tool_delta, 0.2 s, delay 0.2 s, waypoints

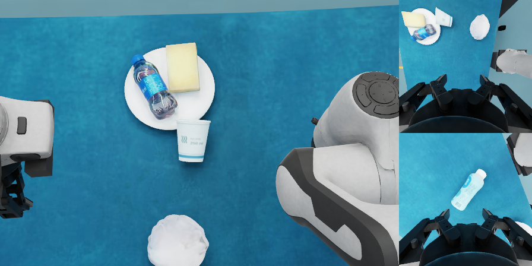R 221 859 230, 0 100 0, -50 0 -86, 85. L -258 692 171, 0 100 -3, 8 -3 -100, 85. Camera 995, 0 95 32, 100 0 0

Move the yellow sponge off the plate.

R447485503499500464499
